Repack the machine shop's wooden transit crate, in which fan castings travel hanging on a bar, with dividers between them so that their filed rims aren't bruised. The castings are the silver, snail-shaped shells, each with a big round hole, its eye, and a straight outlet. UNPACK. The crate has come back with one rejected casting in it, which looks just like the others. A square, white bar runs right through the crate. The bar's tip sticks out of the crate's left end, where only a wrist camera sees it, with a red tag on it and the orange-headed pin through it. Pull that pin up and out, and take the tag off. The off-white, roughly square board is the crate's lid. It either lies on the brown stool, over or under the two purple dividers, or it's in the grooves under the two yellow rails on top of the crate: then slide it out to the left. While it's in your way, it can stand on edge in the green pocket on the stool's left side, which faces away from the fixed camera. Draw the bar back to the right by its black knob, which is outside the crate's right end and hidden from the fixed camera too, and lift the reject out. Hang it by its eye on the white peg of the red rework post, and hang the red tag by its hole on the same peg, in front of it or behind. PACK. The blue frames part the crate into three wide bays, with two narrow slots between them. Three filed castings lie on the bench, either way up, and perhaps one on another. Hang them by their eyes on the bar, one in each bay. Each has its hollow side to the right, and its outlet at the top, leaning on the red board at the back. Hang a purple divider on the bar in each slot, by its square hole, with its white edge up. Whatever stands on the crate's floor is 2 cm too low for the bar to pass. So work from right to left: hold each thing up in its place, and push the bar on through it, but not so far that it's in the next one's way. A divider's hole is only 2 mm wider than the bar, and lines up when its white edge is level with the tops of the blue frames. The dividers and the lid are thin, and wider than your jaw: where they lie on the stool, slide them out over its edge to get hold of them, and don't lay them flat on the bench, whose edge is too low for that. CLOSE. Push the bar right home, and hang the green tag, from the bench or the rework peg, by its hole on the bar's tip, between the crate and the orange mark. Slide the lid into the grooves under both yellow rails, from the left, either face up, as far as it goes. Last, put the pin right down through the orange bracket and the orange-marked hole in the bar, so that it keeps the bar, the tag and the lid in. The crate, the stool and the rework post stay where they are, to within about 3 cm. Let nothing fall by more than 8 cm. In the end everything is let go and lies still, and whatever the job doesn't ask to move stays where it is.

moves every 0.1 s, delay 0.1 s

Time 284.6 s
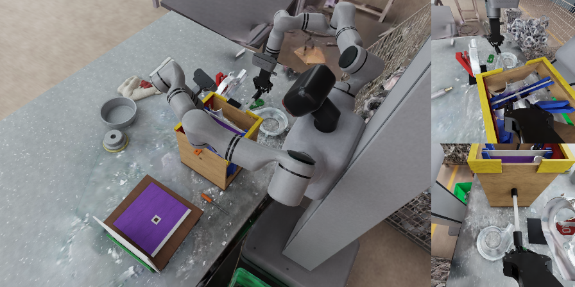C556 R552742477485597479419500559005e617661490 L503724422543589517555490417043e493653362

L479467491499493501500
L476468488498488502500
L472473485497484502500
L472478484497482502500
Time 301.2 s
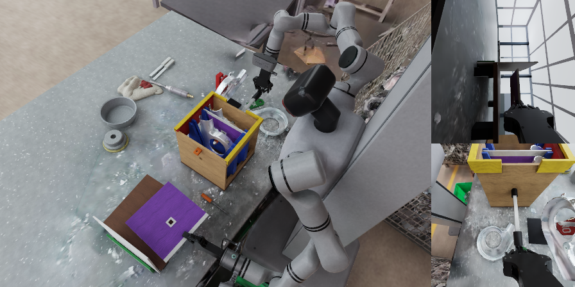C556 R552742477485597479419500559005e617661490 L476735324415498552503400501004e577700300

L485462515496519504497
L484460518496520505497
L483460521495519505497
L482460523495519505497
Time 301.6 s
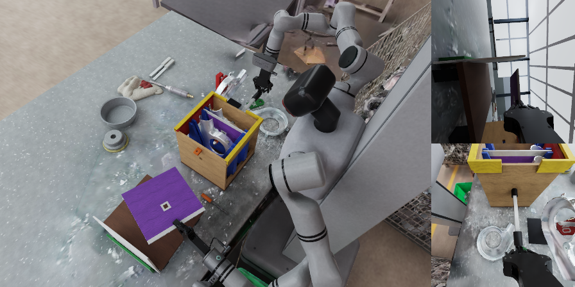C556 R552742477485597479419500559005e617661490 L470720330431498573509401506004e566693287

L481461526493519504497
L479461529492519504497
L479463534491518504497
L479465536490517503497
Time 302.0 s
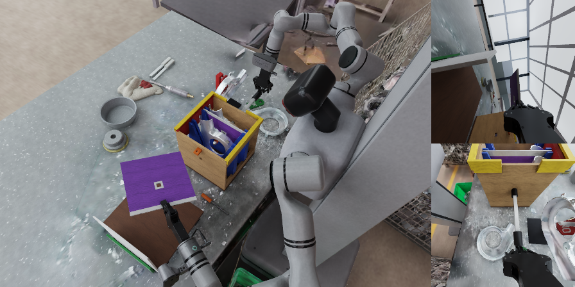C556 R552742477485597479419500559005e617661490 L462705341452503588516402512004e550685277

L482466539488516502497
L483468541486515502497
L489471544485515501497e451466499
L491473544485514501497e451464505
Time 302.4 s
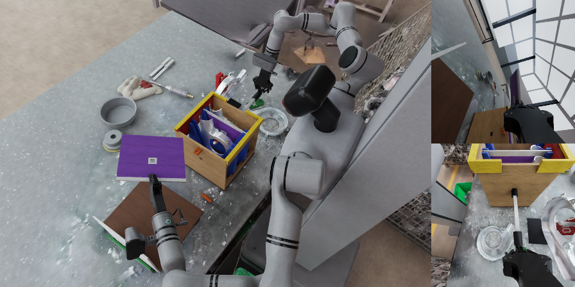C556 R552742477485597479419500559005e617661490 L455693357472520594520405526004e531672274

L497476540486512502497
L500479535486510501497
L502485527489508500497
L505484527489507501497
